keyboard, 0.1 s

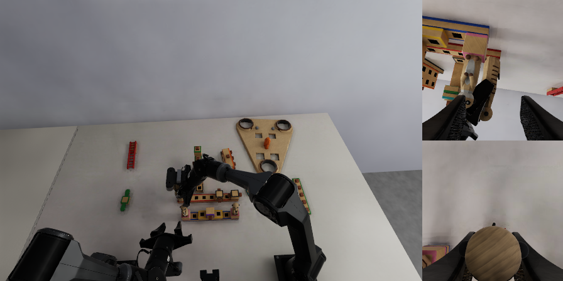R -147 806 373, -50 87 -1, -4 -1 100, 30. L -157 769 227, 5 60 80, -99 13 -4, 50. Camera 887, -2 79 62, 100 3 0

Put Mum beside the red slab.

R> a1 z19 L> x1
